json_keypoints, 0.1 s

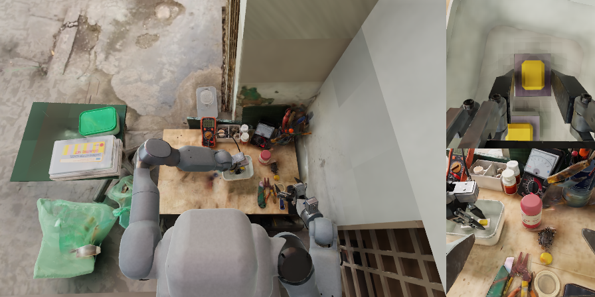R 295 -320 260, 78 25 -58, 29 -96 -2, 101. L 423 -141 32, 12 -38 -92, -95 -30 0, 34. Camera 60 -19 1337, 35 -1 -94, -2 -100 0
{"right": {"points": [201.6, -349.0, 329.2, 277.1, -261.5, 260.5, 312.4, -377.6, 258.6]}, "left": {"points": [408.4, -95.0, 142.1, 396.8, -149.0, 32.2, 448.2, -132.9, 32.1]}}

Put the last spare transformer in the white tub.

{"left": {"points": [408.5, -96.7, 137.7, 413.2, -146.2, 28.0, 432.3, -140.3, 28.0]}}
